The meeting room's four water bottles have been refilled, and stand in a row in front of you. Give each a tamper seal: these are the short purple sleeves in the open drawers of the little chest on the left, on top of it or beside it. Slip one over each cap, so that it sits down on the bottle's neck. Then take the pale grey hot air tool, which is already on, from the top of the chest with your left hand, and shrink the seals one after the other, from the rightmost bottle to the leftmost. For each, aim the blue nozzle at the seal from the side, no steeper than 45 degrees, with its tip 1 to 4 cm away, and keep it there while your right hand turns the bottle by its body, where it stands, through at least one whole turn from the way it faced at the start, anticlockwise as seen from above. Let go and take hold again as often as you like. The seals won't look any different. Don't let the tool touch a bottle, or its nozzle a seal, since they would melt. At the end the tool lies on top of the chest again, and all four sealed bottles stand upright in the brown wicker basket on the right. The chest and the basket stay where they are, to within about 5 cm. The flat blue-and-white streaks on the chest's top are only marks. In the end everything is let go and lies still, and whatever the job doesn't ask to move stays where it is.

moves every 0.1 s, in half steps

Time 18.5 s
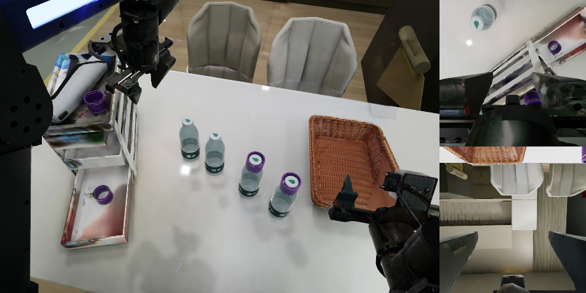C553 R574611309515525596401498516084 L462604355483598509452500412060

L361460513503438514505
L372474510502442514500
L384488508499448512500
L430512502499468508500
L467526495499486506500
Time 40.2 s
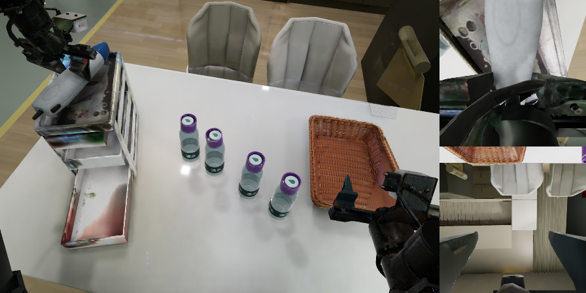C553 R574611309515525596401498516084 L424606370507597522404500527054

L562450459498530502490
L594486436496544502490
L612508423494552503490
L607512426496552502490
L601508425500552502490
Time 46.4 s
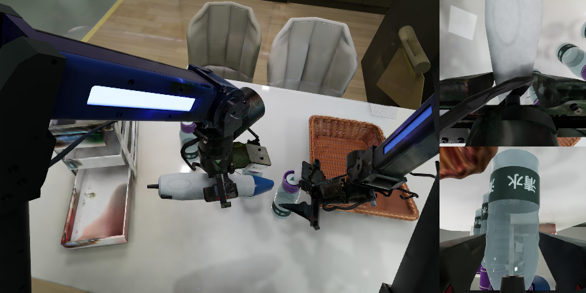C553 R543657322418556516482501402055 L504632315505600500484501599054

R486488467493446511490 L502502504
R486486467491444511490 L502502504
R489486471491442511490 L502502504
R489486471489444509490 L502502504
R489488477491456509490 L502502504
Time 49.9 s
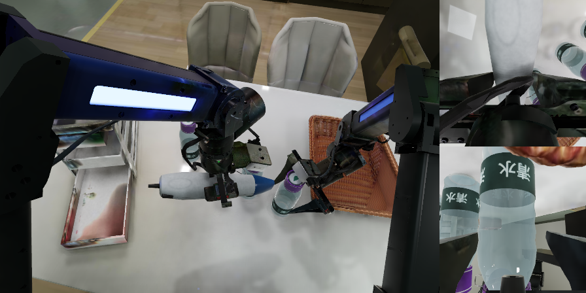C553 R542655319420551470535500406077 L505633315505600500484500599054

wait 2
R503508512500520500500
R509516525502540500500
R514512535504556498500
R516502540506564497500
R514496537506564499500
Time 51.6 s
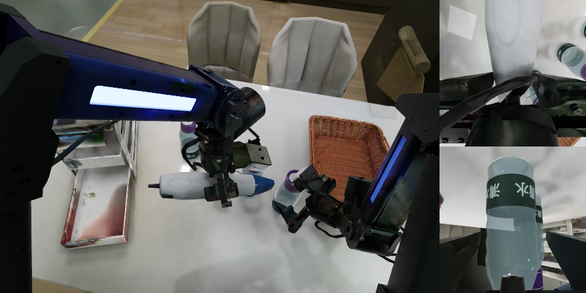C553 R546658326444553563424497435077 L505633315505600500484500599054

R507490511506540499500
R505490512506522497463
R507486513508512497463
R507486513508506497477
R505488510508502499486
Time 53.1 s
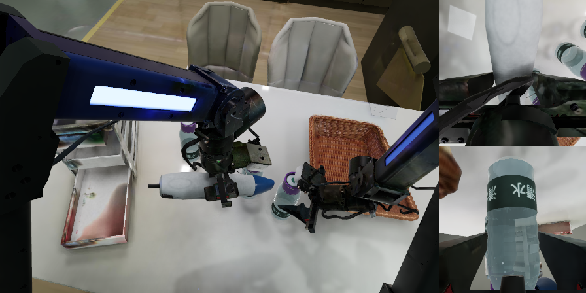C553 R544658322421557525466495406055 L505633315505600500484500599054

R485478488509450511490
R485478488507448511490
R485478488505446512490
R486480485505444510490
R490486485503444508490
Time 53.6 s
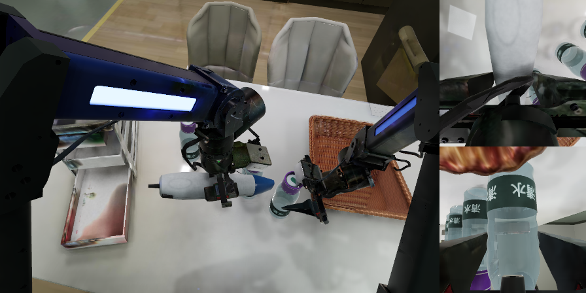C553 R543657320416554491508497400055 L505633315505600500484500599054

R493486487503444508490
R493488493503456506490
R494490497501468506490
R496490496498484504524
R495490494498494504524
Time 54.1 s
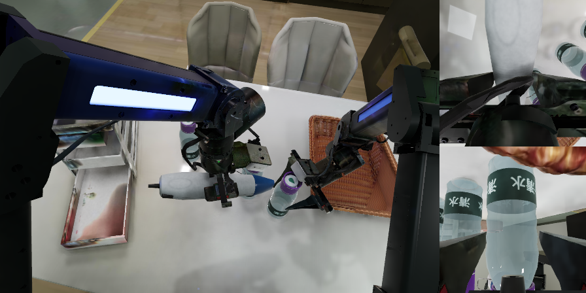C553 R542656320420552470535499406068 L505633315505600500484500599054

R495492494498498502517
hold
hold
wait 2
R503506512502520500500
R504514522504540500500
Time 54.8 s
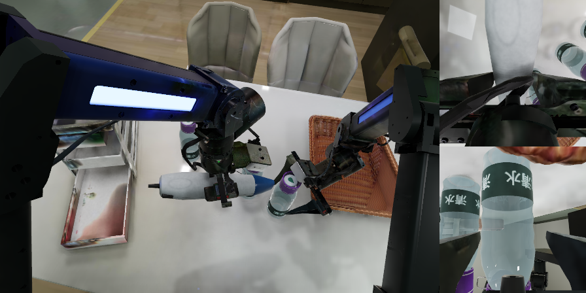C553 R541656319418551474529498404078 L505633315505600500484500599054

R505512532506558499500
R504504534506566499500
R504498534506566499500
R506498534506564499500
R507496531504560502500
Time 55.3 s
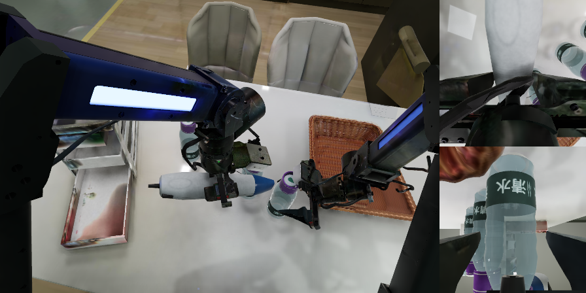C553 R542657322416553515481499402078 L505633315505600500484500599054

R509492531506556501500
R509490529506554501500
R511488529508554501500
R513490531508554499500
R516486533508556499500
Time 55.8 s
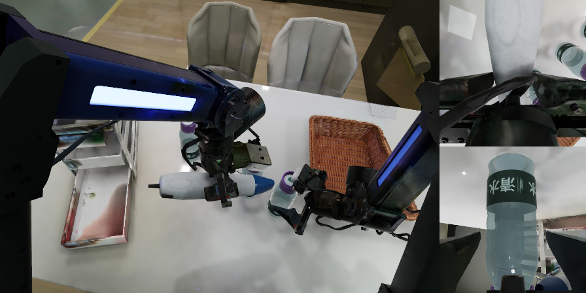C553 R542657324429552547444498417078 L505633315505600500484500599054

R515488529508560499500
R515488525508564499500
R510490517506552499500
R507490511504540500500
R507492509504524500463
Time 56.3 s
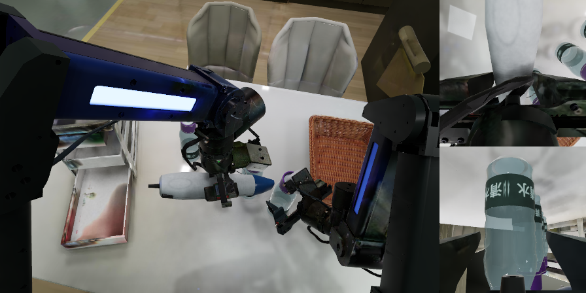C553 R542658325450554568419498442071 L505633315505600500484500599054

R507488513506512499463
R509488513508506499476
R505490510506504499486
R498488498504482502487
R491488489502462502487
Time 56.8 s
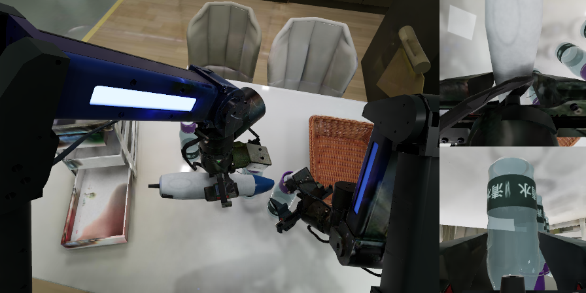C553 R543658325448555566420497440055 L505633315505600500484500599054

R486488483502448502490
R486486485506446503490
R489486487507446505490
R489484489507450505490
R489484489507452505490
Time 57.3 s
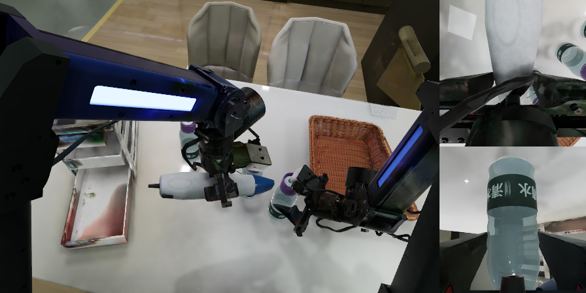C553 R542658322428556541447495415055 L505633315505600500484500599054

R489482489509452507490
R491482489509452507490
R489480489509454509490
R489480489507452511490
R489478489505452513490
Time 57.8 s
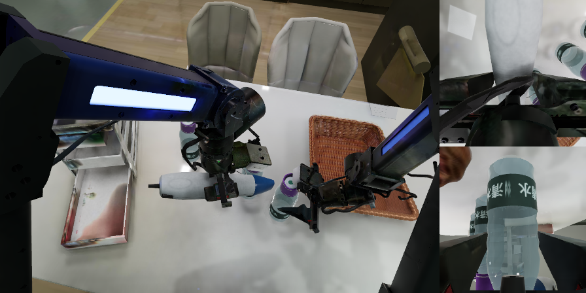C553 R542658320418556513482497402055 L505633315505600500484500599054

R491478489503450514490
R493482487503448512490
R495486488503446508490
R495488488501444506490
R495490492501458506490
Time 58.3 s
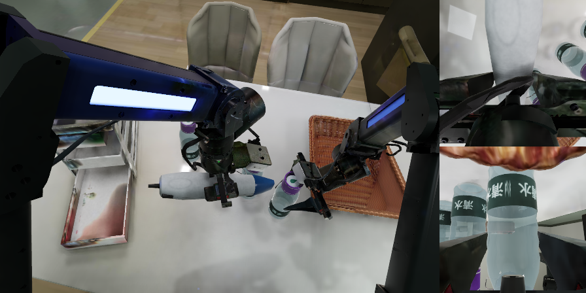C553 R542656319418554479524499403055 L505633315505600500484500599054

R496492496499470506490
R498492496498486504524
R496492496498496504524
R498494496496500502517
hold
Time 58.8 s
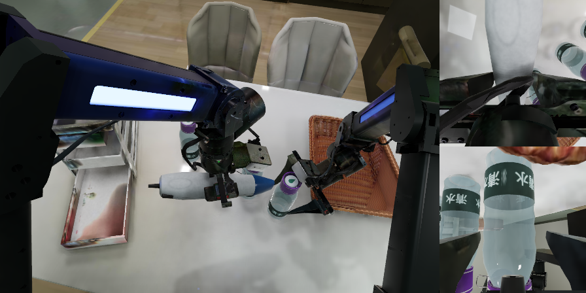C553 R542655319419552471533499406078 L505633315505600500484500599054

hold
hold
hold
R501508512502520500500
R502516522504540500500
R505512532506558499500
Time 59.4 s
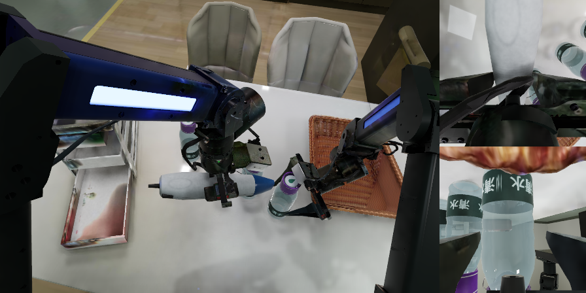C553 R542657319416552483519498402078 L505633315505600500484500599054

R506504536506566499500
R505498532506564499500
R505496532506562499500
R507494531506558501500
R507490531506556501500
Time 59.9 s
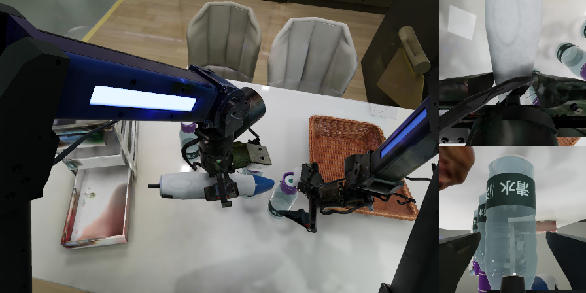C553 R542658322418553523472499404078 L505633315505600500484500599054

R509488531506554501500
R511486531508552501500
R513488531508554499500
R515486531510556499500
R513486527508560499500
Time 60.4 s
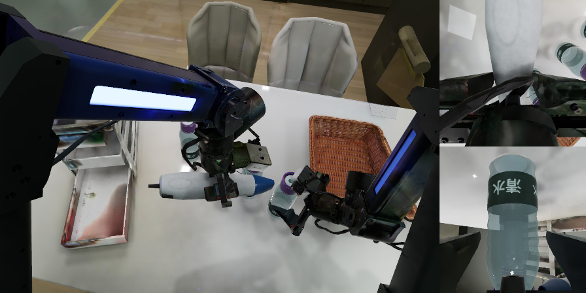C553 R543657324434553553436498423078 L505633315505600500484500599054

R515484525508562501500
R510488519506552501500
R507490511504540500500
R505490510506522499463
R507486511508512499463
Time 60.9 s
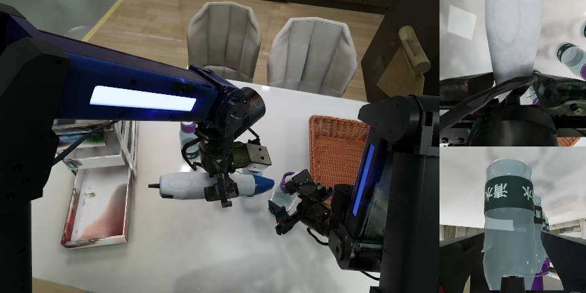C553 R543658324452554569417498444060 L505633315505600500484500599054

R507486513508506499476
R505486510506504499486
R498486498504482500487
R491486489502462502487
R486486485502450504490
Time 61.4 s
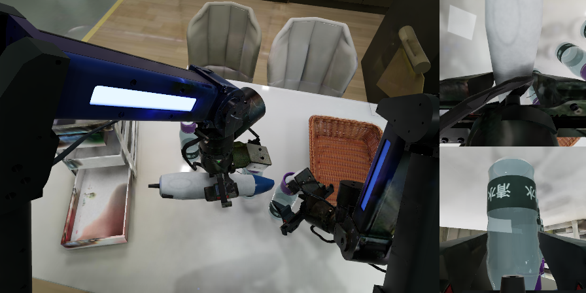C553 R543658324444556562424496435055 L505633315505600500484500599054

R485484488506446503490
R487484489509446505490
R489482489509448505490
R489482489509452505490
R489480489509454507490
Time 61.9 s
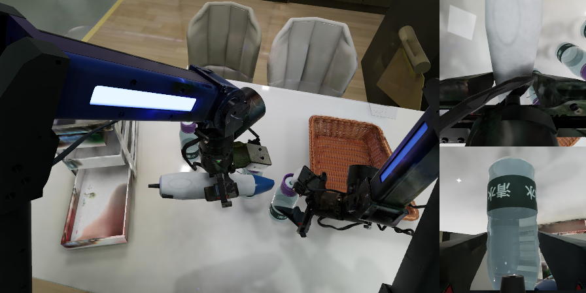C553 R543658321426556537453496412055 L505633315505600500484500599054

R489480491507454509490
R489478491507454509490
R487478489507452511490
R489478487507452513490
R489478489505450513490
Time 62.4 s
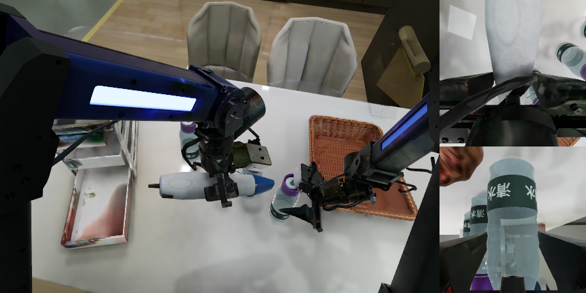C553 R543657320417555507489496401055 L505633315505600500484500599054

R491478489503448512490
R493482491503446510490
R495486488501444508490
R495490492501458506490
R496490496501470506490
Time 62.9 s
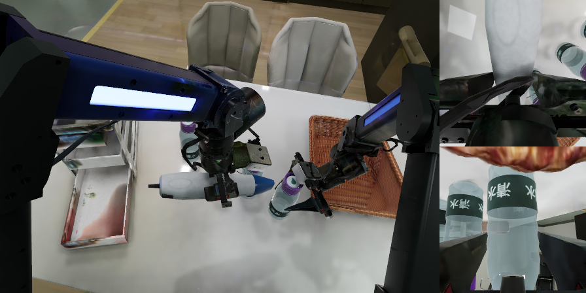C553 R543657319419553475529499404055 L505633315505600500484500599054

R496490498498486504524
R496490498498496504524
R496492496496500502517
hold
hold
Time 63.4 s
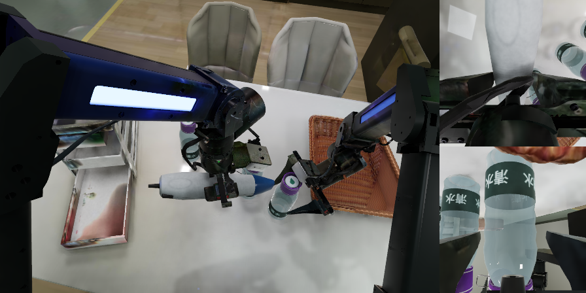C553 R542655319419552471533499406078 L505633315505600500484500599054

hold
hold
R501508512502520500500
R503516524504540500500
R505512532506558499500
R508504533506564499500
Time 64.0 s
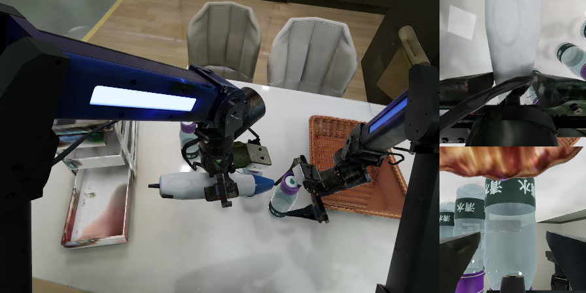C553 R542657320415552492508498400078 L505633315505600500484500599054

R507498531506564499500
R507498529506562499500
R509494529506558501500
R509492531506554501500
R509488531508554501500
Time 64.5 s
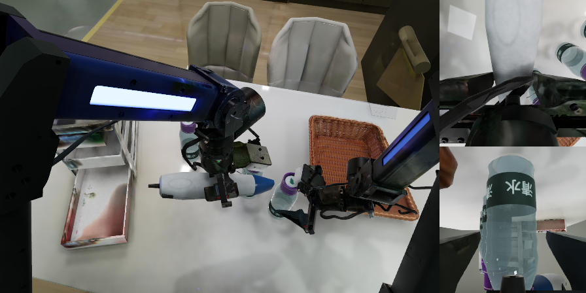C553 R542657322420552530464498407078 L505633315505600500484500599054

R509488529508552499500
R513488531508554499500
R515486531508556499500
R515486527508560499500
R515486525508562499500
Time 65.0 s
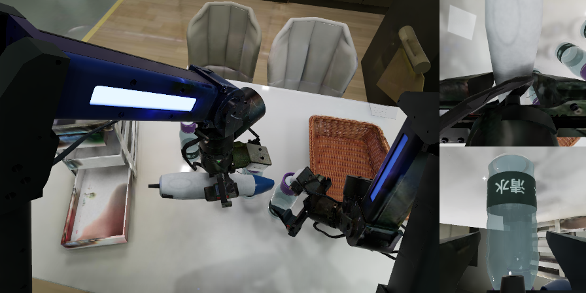C553 R543658324439553559430498429078 L505633315505600500484500599054

R512488519508550499500
R507492511506538499500
R507490509506524499463
R507486511506512499463
R509486513508506499476
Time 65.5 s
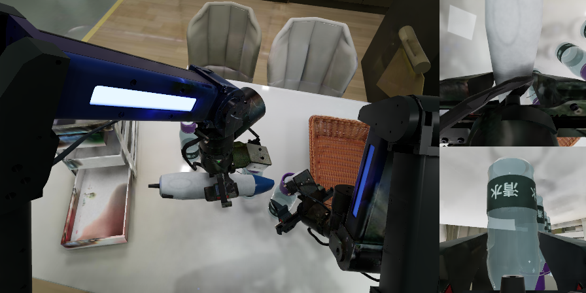C553 R543658324452554569417498444055 L505633315505600500484500599054

R505488510506504499486
R498488498504484500487
R491486489502464502487
R488486485502450502490
R487486487506446503490
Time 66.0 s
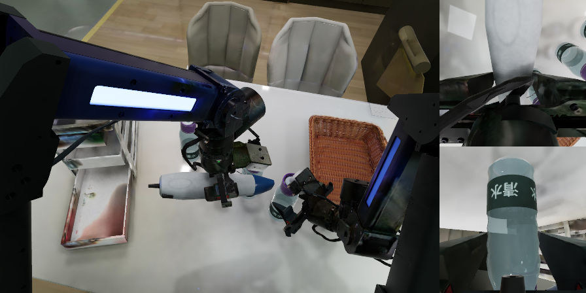C553 R543658323440556557429496430055 L505633315505600500484500599054

R487484489508446503490
R487484489509448505490
R489482489509452505490
R489482491509454507490
R489480491509454507490
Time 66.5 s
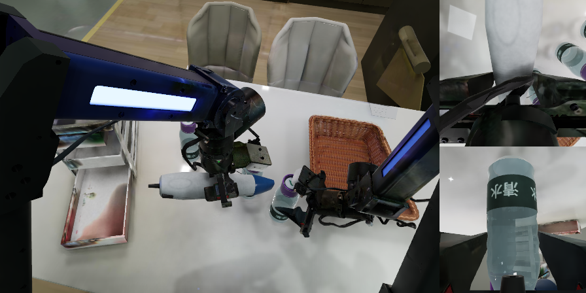C553 R543658321424557532459496409055 L505633315505600500484500599054

R489478491509454509490
R489478489507452511490
R489480489505452513490
R489478489505450513490
R491480487503448512490
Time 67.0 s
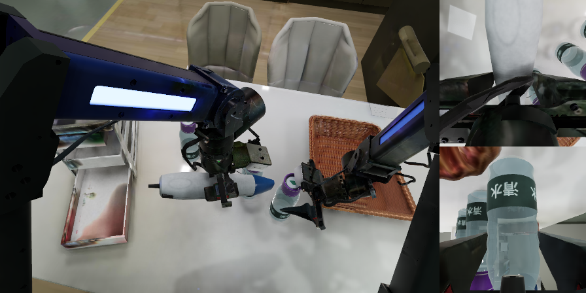C553 R542657320416554501496497400055 L505633315505600500484500599054

R493484489503446510490
R495488488501444508490
R495490492501456506490
R496490496501470506490
R496492498500486504490
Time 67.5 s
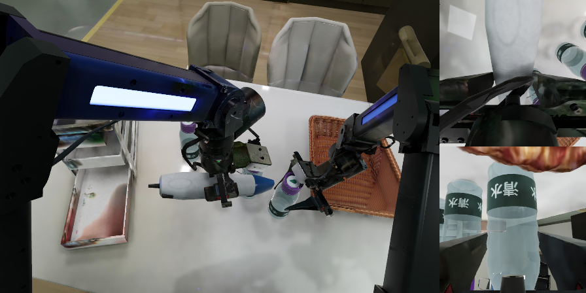C553 R542656319420553473531499405055 L505633315505600500484500599054

R498492496
R496492496
R496492498
R496492498
R496492498
R496490498
R496490498
R496492498
R496492498
R496492498
R496492498
R496490498
R496492500
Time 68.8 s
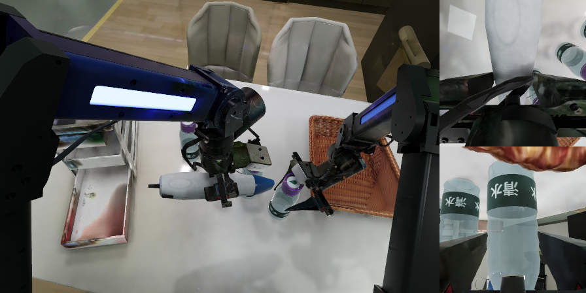C553 R542656318420553472533499406055 L505633315505600500484500599054

R496494502
R496494502
R496494502
R496494502498502504524
R496494502498502504524
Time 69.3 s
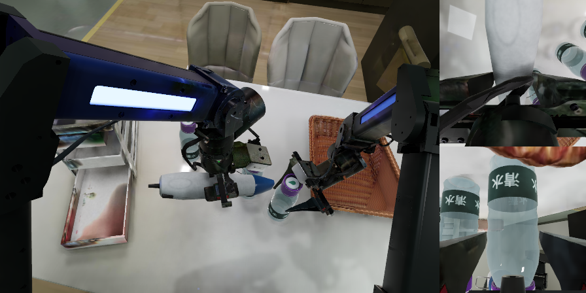C553 R542655319419551472532499405068 L505633315505600500484500599054

R498496502500502502517
R504506500
R507514511504518498500
R509522525506538495500
R511518531508554495500
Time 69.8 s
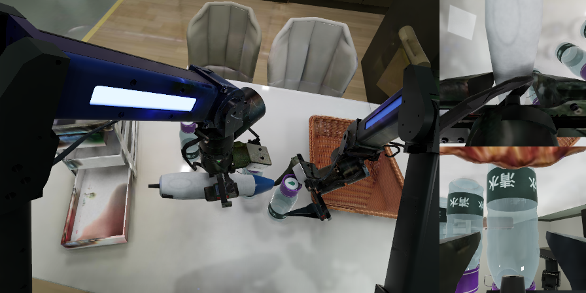C553 R542656319415550484517498401078 L505633315505600500484500599054

R514510533508562495500
R513504529506562497500
R513502531506562497500
R511500529506558497500
R512498533508554497500
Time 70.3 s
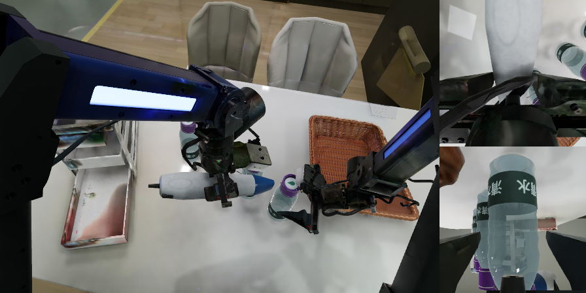C553 R542657321418552523471497404078 L505633315505600500484500599054

R514494533510552497500
R514492533510552497500
R518492534510554495500
R520490536510556495500
R520490532510560495500
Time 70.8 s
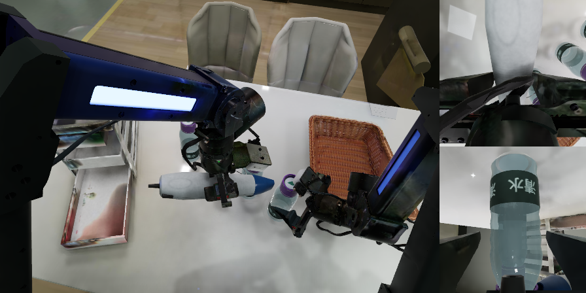C553 R543657323433552553437497422078 L505633315505600500484500599054

R519488528510564497500
R515488523508554497500
R512490515506542497500
R512490515508524497463
R512486517508514497463
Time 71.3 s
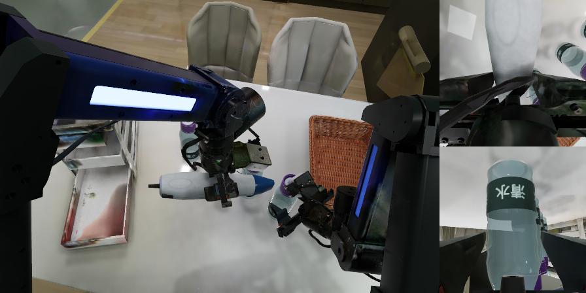C553 R543659323450554568418496443060 L505633315505600500484500599054

R512484517510508497476
R512486515510508497486
R503486506508486497487
R495486494504466498487
R491484491504452500490
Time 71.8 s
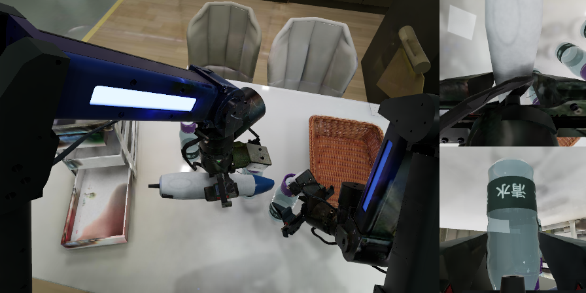C553 R543658322443556560425495434055 L505633315505600500484500599054

R491484493508448503490
R491484495510448503490
R492482497512450503490
R490482497512452503490
R492480497513454505490
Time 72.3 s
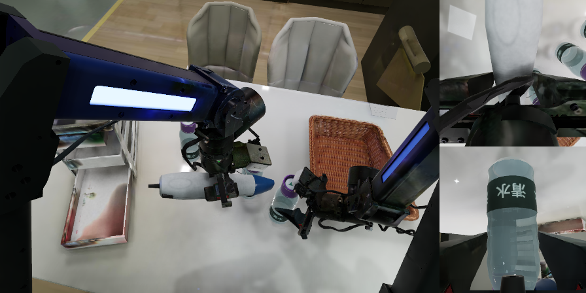C553 R543658320425556535454494412055 L505633315505600500484500599054

R492478497511454507490
R492478497511452509490
R489482493509450509490
R491484491507450509490
R491484491507446509490
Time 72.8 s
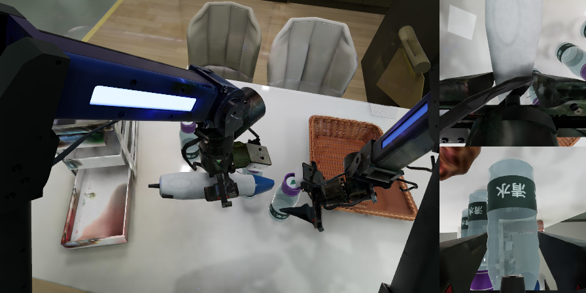C553 R542656319416554505491496401055 L505633315505600500484500599054

R495486490507444507490
R497490488505442506490
R497492488502442504490
R497496494502452504490
R498498498500466502490
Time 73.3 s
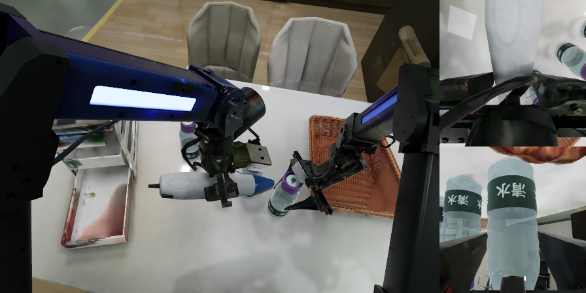C553 R542656319419552472532499405055 L505633315505600500484500599054

R500500498500482502490
R500498496500494502490
R500498496
hold
hold
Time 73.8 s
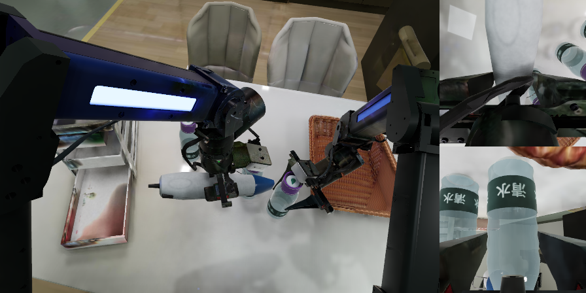C553 R542656319421552468537500407055 L505633315505600500484500599054

hold
L494486501500504500490
L486472500500508500490
R504480500498500500490 L488456519504534496490
R510462499 L496446541507560491490
R520428522496518500490 L501450562511572491490
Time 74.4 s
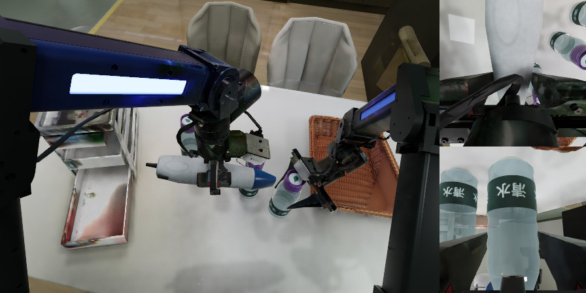C553 R543652319420551468536499407055 L504625320508600502506497600054

R529404545496536500490 L503454568513574491490
R537402579498562500490 L503464582515574492490
R541412600500578502490 L502468596517572494490
R565440614502582502490 L502470612522570496490
R585456618504580502490 L505472618524568495490
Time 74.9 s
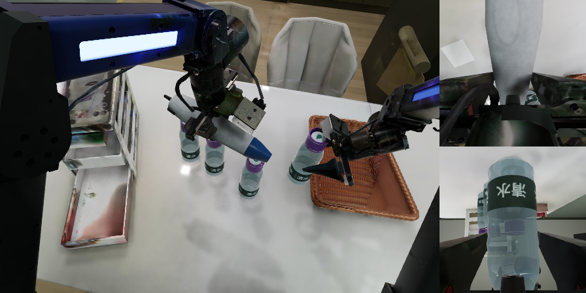C553 R555634337416553509487497401055 L505616345517598512555481581054

R607476611504572502490 L508480610524566499490
R616486608506566501490 L509486602526564501490
R620494606508562503490 L509494580525558503490
R622498606510560503490 L511500563523552506490
R626498603510564503490 L513502549519544506490
